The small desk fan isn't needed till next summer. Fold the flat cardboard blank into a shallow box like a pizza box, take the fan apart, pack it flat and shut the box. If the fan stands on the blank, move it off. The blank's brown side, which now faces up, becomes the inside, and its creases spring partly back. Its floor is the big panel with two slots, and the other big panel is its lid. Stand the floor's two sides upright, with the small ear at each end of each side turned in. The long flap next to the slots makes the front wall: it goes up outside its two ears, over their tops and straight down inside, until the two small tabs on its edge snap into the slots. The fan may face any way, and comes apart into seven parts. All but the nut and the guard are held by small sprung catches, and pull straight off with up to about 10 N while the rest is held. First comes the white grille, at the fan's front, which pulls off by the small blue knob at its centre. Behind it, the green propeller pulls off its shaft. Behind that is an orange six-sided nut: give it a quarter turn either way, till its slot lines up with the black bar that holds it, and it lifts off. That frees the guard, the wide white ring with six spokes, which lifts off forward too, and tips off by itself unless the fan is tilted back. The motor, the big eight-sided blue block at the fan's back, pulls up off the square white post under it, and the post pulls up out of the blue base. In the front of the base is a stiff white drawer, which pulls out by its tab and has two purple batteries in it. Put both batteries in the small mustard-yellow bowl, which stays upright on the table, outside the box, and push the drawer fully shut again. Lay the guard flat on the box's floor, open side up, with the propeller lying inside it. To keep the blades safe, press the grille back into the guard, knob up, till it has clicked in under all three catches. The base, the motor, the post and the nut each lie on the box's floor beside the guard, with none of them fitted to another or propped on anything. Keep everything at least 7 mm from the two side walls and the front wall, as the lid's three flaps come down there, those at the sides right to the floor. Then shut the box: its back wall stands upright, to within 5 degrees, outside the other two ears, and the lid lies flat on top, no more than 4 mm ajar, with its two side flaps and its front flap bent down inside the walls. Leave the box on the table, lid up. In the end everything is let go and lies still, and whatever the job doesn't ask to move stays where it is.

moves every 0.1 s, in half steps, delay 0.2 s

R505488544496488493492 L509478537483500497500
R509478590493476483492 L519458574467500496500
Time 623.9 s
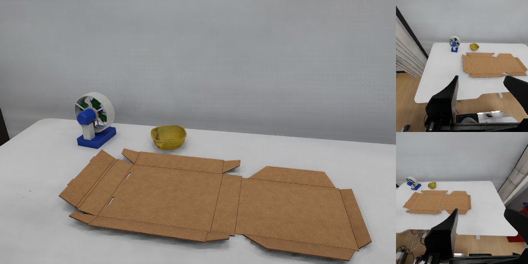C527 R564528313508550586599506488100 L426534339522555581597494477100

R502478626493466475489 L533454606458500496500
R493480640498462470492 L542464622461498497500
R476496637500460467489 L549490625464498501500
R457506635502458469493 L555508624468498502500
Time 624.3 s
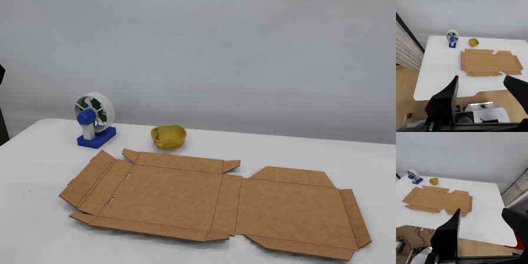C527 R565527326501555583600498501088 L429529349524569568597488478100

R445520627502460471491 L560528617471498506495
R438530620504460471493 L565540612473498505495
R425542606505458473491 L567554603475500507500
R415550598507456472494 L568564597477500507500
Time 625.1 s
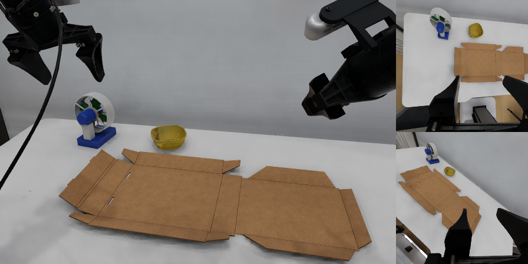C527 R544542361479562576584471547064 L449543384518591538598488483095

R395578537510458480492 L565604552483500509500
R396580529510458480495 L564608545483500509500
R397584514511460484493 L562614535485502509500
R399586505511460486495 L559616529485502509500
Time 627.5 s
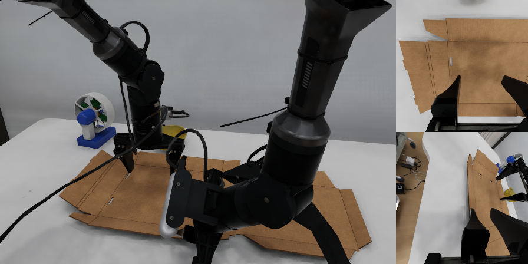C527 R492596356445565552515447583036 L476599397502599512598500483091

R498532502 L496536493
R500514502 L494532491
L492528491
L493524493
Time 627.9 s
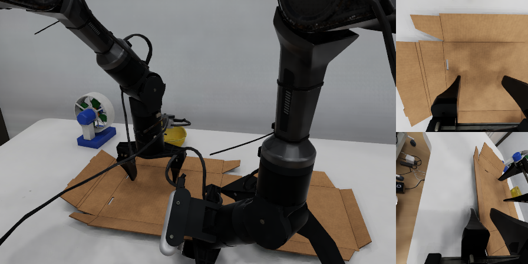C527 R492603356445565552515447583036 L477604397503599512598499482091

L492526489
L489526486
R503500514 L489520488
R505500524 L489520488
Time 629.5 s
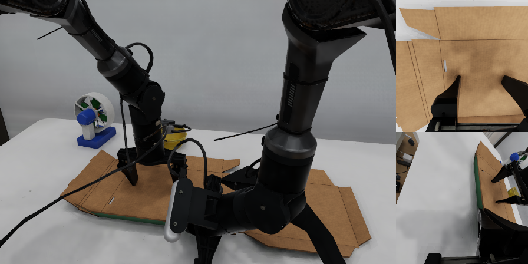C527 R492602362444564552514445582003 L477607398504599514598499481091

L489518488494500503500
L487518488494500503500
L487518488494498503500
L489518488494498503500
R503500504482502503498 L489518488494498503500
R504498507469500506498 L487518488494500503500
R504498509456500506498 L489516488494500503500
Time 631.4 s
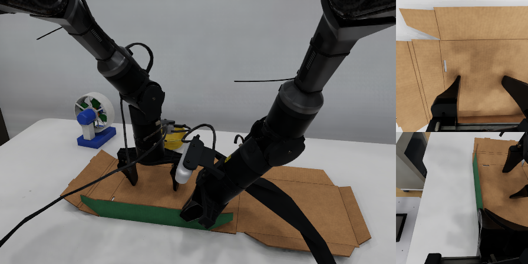C527 R493601366437576514517496598002 L477607398504599514598499481091

L487516488494500503500
L487518488494498503500
L489518488494498503500
R500502500 L487480486494498503500
R500500500 L484444483494500503500
L466432462493500504486
L454420452492498500487
R494502479 L437434439491498496477
R488502462 L427450427489498494482
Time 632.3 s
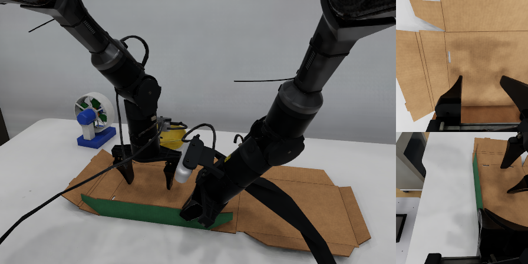C527 R493601366437576515518496598002 L474602393503599511598500481081

R488502447 L419460420489498494474
R483504434 L421462422490498492482
R482504428 L426464425492498491474
R482504428498494500498 L428466424492500491482
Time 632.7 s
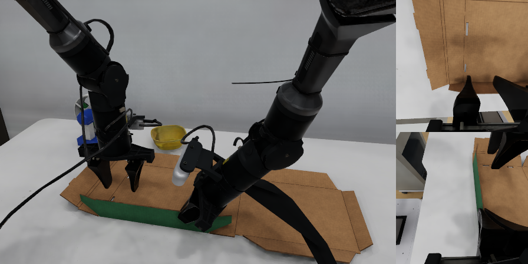C527 R492601363438576517520495598002 L461596380503600503598497482048

R484504428498494500498 L437476419495500493478
R484504428 L444486413496500493486
R489504443 L453500405499500494481
R494502458 L461508404501500496487
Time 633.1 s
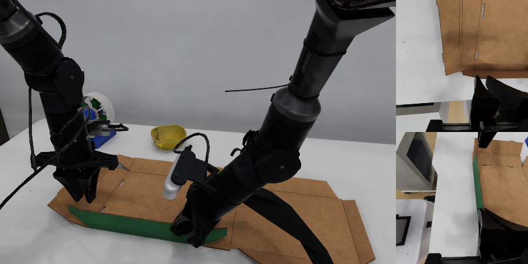C527 R489601356437576517520495598002 L448593365506600498598494483016

R501502471 L478504439
R501502473 L491496477
R499502474 L504490501506500497500
R499502474 L505490507
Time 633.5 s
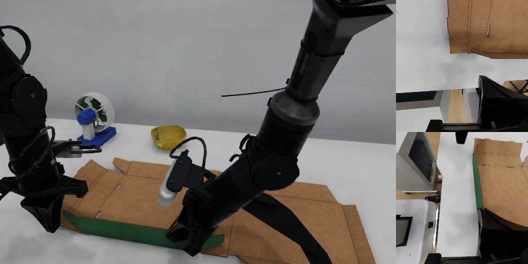C527 R488601353437576517520495598002 L441595351507600496598493484000

R504508477497496496498 L505490505
R509514484497498494498 L505490503
R515520485496498491498 L504492501
R521526484496498489498 L502496500
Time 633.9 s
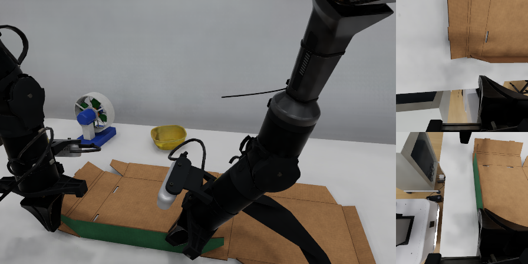C527 R488601351437576516519495598002 L441594351508600498598492483000

R520526486496498489498
R518524486496498491498
R517524484496498491498
R517524484496498491498
R517524484496498491498
R517524484496498491498
R518522486496500491498
R516522487496500491498
R516522487496500491498 L501524506
R516522487496500491498 L501548514500502500500
R516522487496500491498 L503554526
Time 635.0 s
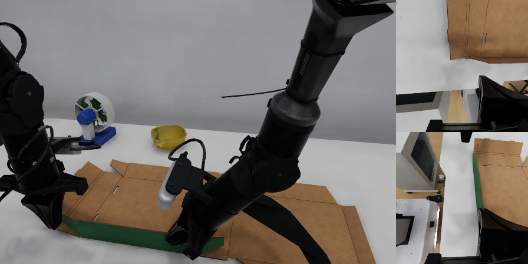C527 R488601351437576516519495598002 L442594352508600499598492483000

R516522487496500491498 L504546540502502500500
R518522486496500491498 L506526550
R516520487496500491498 L508514553
R516522487496500491498 L509506555
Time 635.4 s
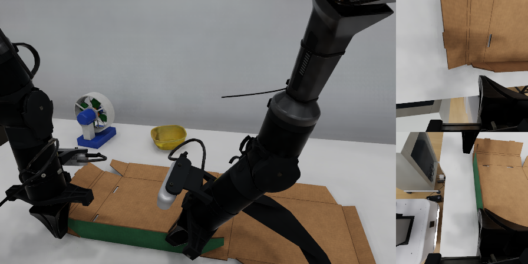C527 R488601351437576516519495598002 L442601354508600497598491481000

R518522486496500491498 L507502556
R516520487496498491498 L488474551
R516522487496500491498 L468446545
R516522487496500491498 L471454571500500492500
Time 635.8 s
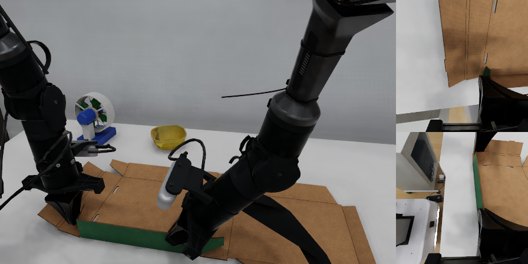C527 R488601351437576516519495598002 L445601364509600499598491481000

R516522487496498491498 L482472607504500481500
R516522487496498491498 L495490631507500474500
R516520487496498491498 L500500636506498470500
R516522487496498491498 L501502632504498471500
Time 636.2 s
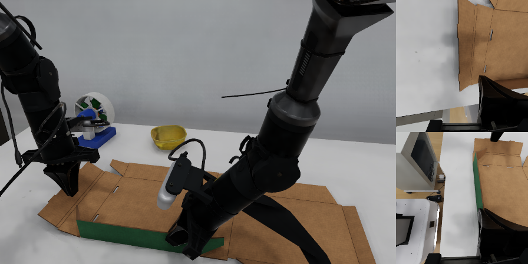C527 R488601351437576516519495598002 L441594377515599500597485482000

R516522487496500491498 L501504630504498469500
R516520487496498491498 L500506626504498469500
R516522487498498490498 L501508618504498469500
R516522487496500491498 L503524589502498477500
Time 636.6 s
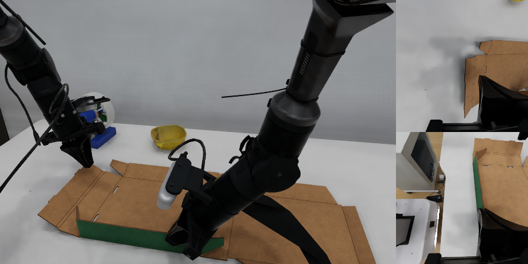C527 R488601351437576516519495598002 L442594401532595505594470482000

R516520487498498490498 L504540560499498486500
R516522487496500491498 L504558530499500494500
R516522487496500491498 L504568511
R516522487496500491498 L501550504
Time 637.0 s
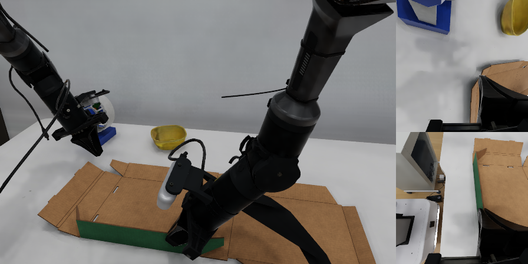C527 R488601351437576516519495598002 L442598415543590507590459483000

R516520487496500491498 L497528507
R516522487496500491498 L511510506
R516522487496500491498 L527504501
R516522487496498491498 L536494495
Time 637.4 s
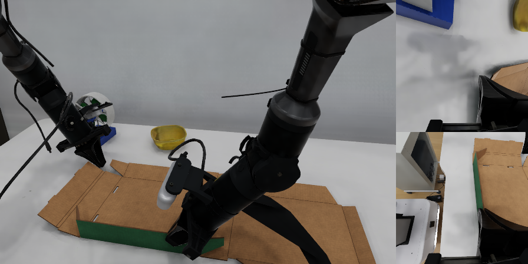C527 R488601351437576516519495598002 L443605415544590506589458483000

R516522487496498491498 L537486489
R516520487496500491498 L534478487
R516520487498498490498 L534474487
R516522487498498490498 L538480484
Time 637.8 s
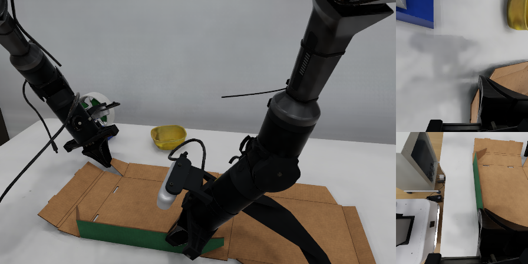C527 R488601351437576516519496598002 L448604414544590506589458481000

R516522487498498490498 L540486484
R516520487496500491498 L526492489
R516522487496498491498 L513496495
R516522487496500491498 L468474492
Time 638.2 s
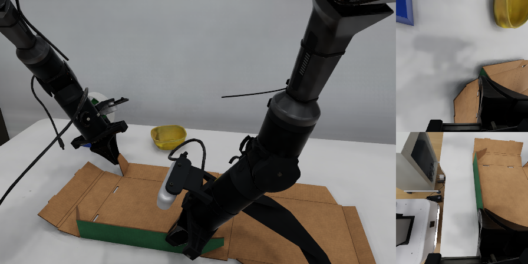C527 R488601351437576516519495598002 L454600411544590506589458481000

R516520487498498490498 L428452488
R516522487498498490498 L396458469493498518500
R516522487496500491498 L375478455489502537500
R516522487496498491498 L377502445483506548500
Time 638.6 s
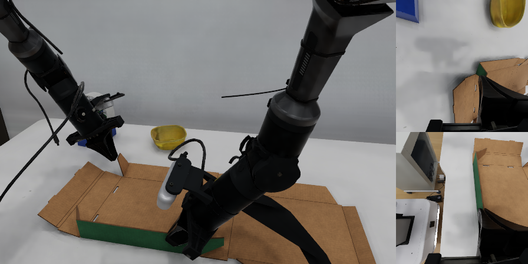C527 R488601351437576516519495598002 L450595410543590507589458483000

R516522487496500491498 L386514441481506549500
R516522487496500491498 L423538460488504533500
R516520487498498490498 L455558478493500518500
R516522487496498491498 L488558490500498508500
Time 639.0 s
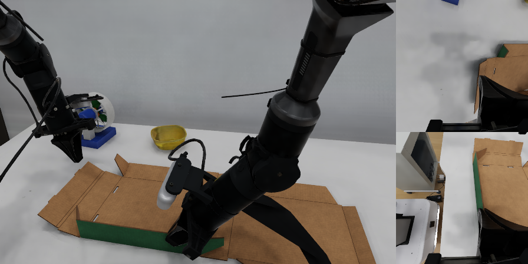C527 R488601351437576516519495598002 L432595402522597498596478481000

R516522487496500491498 L507556495
R516520487496500491498 L523536493
R516520487498498490498 L537518493
R516522487496498491498 L543502490
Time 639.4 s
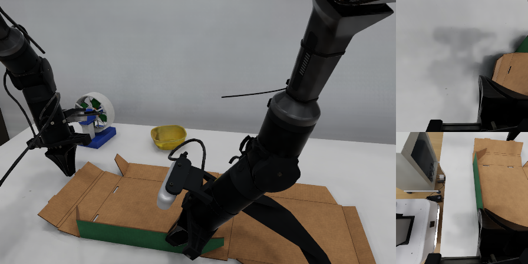C527 R488601351437576516519495598002 L430602400518598497597482481000

R516522487498498490498 L541494490
R516520489498498492498 L544484487
R516520487498498490498 L540474488
R516522487498498490498 L538472486
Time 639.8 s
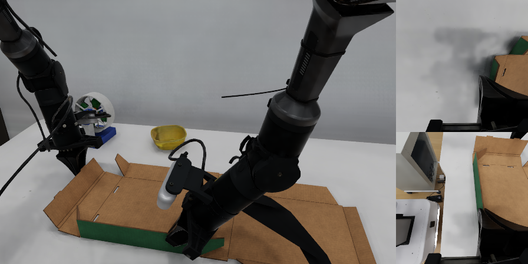C527 R488601351437576516519496598002 L437602399517598498597483481000

R516522487498498490498 L538472486
R516522487498498490498 L540474486
R516522487496498491498 L540478486
R516520487496498491498 L542480488
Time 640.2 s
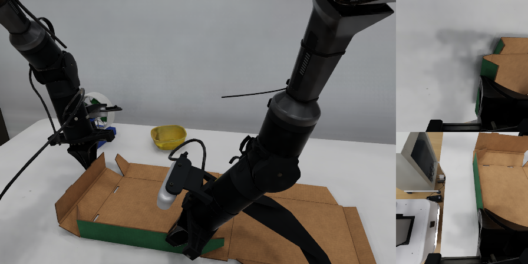C527 R488601351437576516519496598002 L443597398517598498597483482000

R516522487496498491498 L546482487496500501500
R516522489498498490498 L533488490
R516520489498498492498 L517494493
R516522487498498490498 L506496497
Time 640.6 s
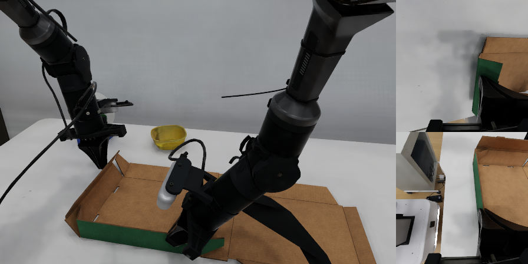C527 R488601351437576516519496598002 L450594396517598497597483482000

R516522487498498490498 L502498500
R516522489498498490498
R516522489496498491498
R516520489496498493498
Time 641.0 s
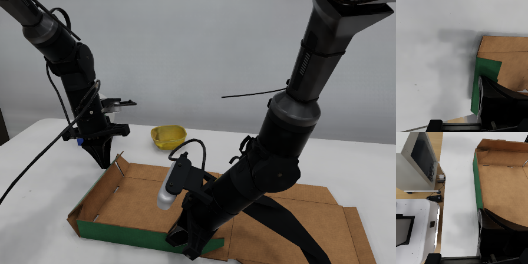C527 R488601351437576516519496598002 L451593396517598497597482482000

R516520489496498493498
R516522489498498490498
R516522489498498490498
R516520489496498493498 L485476507
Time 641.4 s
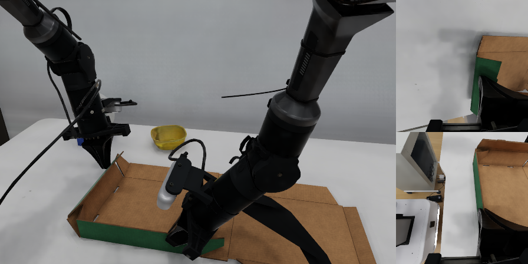C527 R488601351437576516519496598002 L452593395517599496597483482000

R516520489496498491498 L470452514
R516522487496498491498 L467450519505538503516
R516522489498498492498 L465462521509574506516
R516522489498498492498 L472476522510602510526
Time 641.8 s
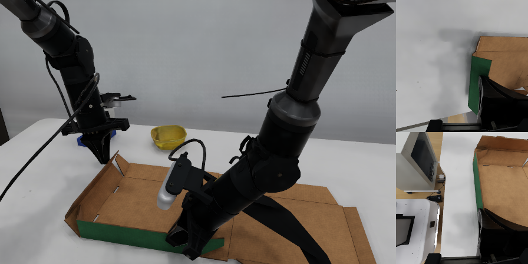C527 R488601351437576516519496598002 L451589396517598496596482480002

R516520489498498490498 L476484523511612512516
R516520489496498491498 L481492528509614513523
R516522489496498493498 L485504529507616515516
R516522489498498492498 L490510531507616515523
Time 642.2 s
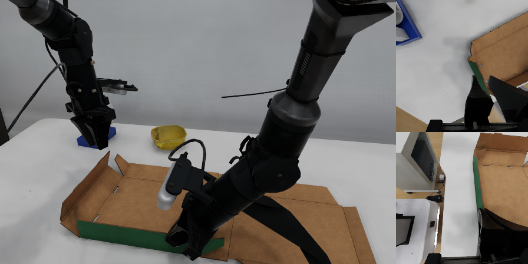C527 R488601351437576516519496598002 L447583401511599496574489433034

R516520489498498490498 L490514534507616515516
R516522489496498491498 L492516532507616515523
R516522489496500493498 L492518530507616515516
R516520489496498493498 L492522524505616515523
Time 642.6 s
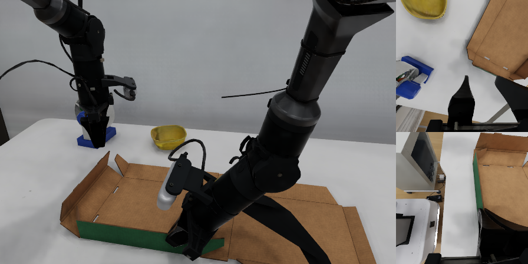C527 R488601350437576516519495598002 L447583407501600498519497402065

R516520489498498490498 L492524522507616513517
R516520489496500493498 L493538518505596507515
R516522489496498493498 L494552513503576504508
R516522489496498491498 L495546505500544502500
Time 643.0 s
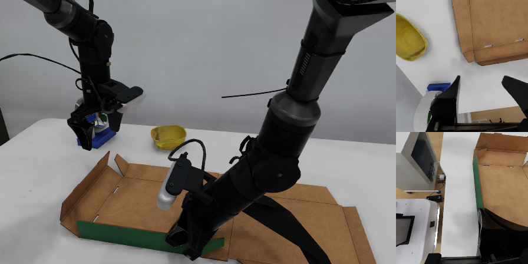C527 R488601350437576516519495598002 L446585410494600502457500410094

R516520489496500491498 L492534500498522502500
R516522489496500493498 L491520498498506500500
R516522489498498492498 L491514498
R516520489498498490498 L489516498
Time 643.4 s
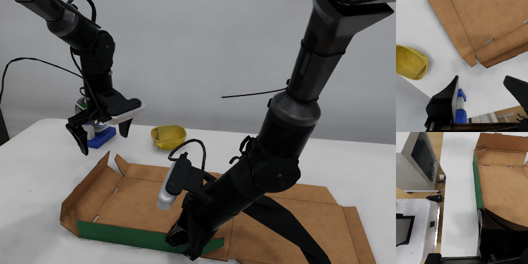C527 R488601350437576516519495598002 L447589412495600506436502423099

R516520489496498491498 L489516496
R516522489496500493498 L491514496
R516520489496498493498 L493508497
R516520489496498491498 L496504501
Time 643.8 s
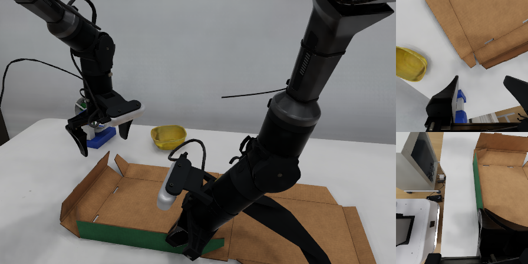C527 R488601350437576516519495598002 L447590411495600505435500424099

R516522489496500493498
R516520489496498493498
R516520489498498490498
R516520489496500493498
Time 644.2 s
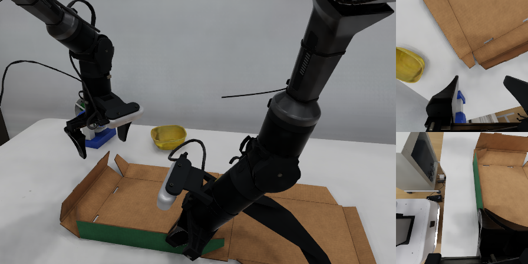C527 R488601350437576516519496598002 L446591411495600504435500424099

R516522489496500493498 L502516502498502498500
R516522489496500493498 L506532501495502495500
R516520489496498493498 L508544500494500491500
R516520489496498491498 L513546504494500489500
R517520491496500493498 L520544506496498491500
R517522491498498492498 L524544508499498494500
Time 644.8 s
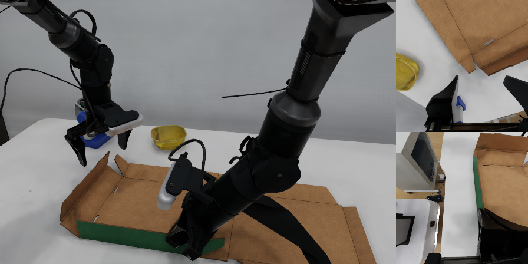C527 R488601350437576516519496598002 L446597410496600501434498425099

R514522489498498492498 L526542507
R516520489496500493498 L528542507
R517520491496500493498 L525524505
R516522489496500491498 L522510506
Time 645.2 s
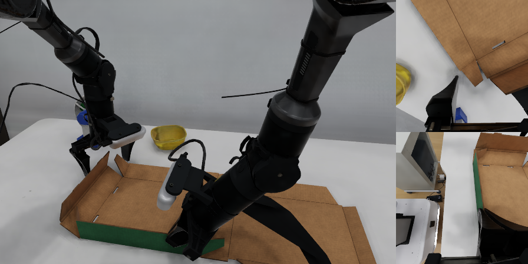C527 R488601350437576516519495598002 L447605410499600499434498425099

R515520491496500493498 L513498495
R517520491496500493498 L511496484
R516522489496498493498 L510494476
R517520491496500493498 L508490470
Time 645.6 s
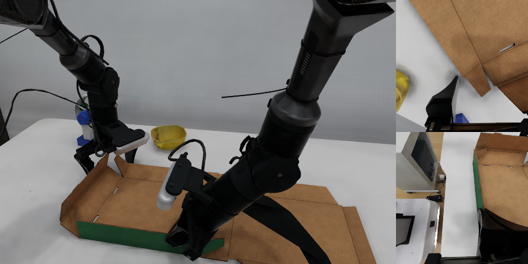C527 R488601350437576516519495598002 L449608410499600500434500425099

R517520491496500493498 L506482470
R517520491496500493498 L507476474
R517522491496500491498 L506472468
R517522491496500493498 L505474464
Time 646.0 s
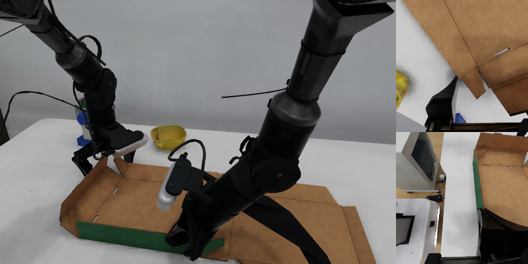C527 R488601350437576515518495598002 L449607408500600502435501424099

R517520491496500493498 L504478460
R517520491496500493498 L504484456
R517522491496500491498 L503490453494502501500
R515520491496500493498 L500494449492502502500
